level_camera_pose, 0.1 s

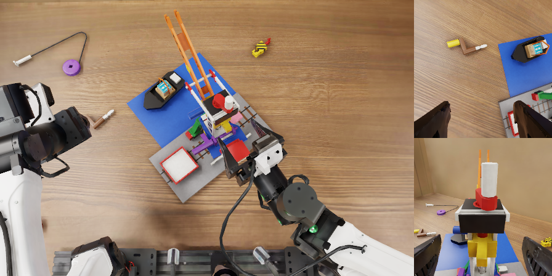R 54 655 222, -52 1 86, 86 0 52, 74. L -287 672 240, 4 86 50, 88 -27 40, 56. Camera 890, -1 95 31, 100 1 0
R514664305448501586586500552074 L428668310504586550588473540056

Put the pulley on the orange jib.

R513664305448501586586500552074 L421674303492591541575479562061
